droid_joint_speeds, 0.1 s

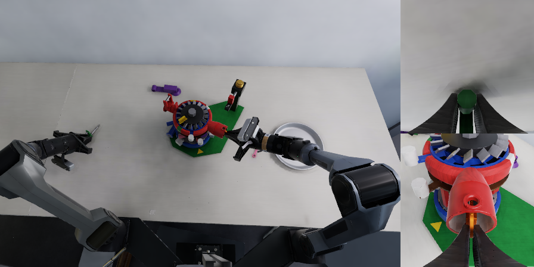R joints 11 102 -40 -71 -43 35, 327 -57 130, 38 78 -49, 91 -42 2, 3. L joints 49 123 -58 -66 41 -49, 336 496 16, 57 -26 -78, 41 91 0, 14. Camera -17 24 871, 42 2 -91, 5 -100 0

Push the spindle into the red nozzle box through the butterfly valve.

[0.00, 0.00, 0.00, 0.00, 0.00, 0.00, 1.00, -0.03, -0.14, -0.07, 0.27, 0.14, -0.33, 1.00]
